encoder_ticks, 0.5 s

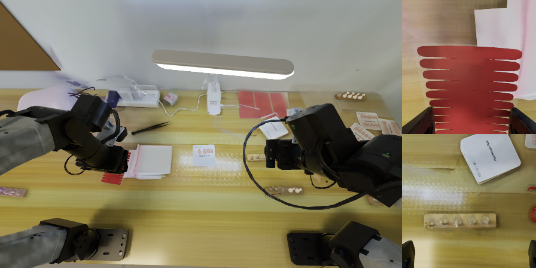R joints 35 63 41 -43 15 29, 231 -205 111, 49 2 -87, 3 -100 0, 93. L joints -10 78 43 -54 0 -3, 198 275 50, 0 -1 -100, -12 -99 1, 60. Camera 41 12 558, 47 2 -88, 2 -100 -1
2442,2760,2511,1562,2222,2381,93,1938,2938,2535,1429,2053,2017,60

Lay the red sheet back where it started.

2442,2760,2511,1562,2222,2381,93,2105,3053,2589,1479,2051,2230,56
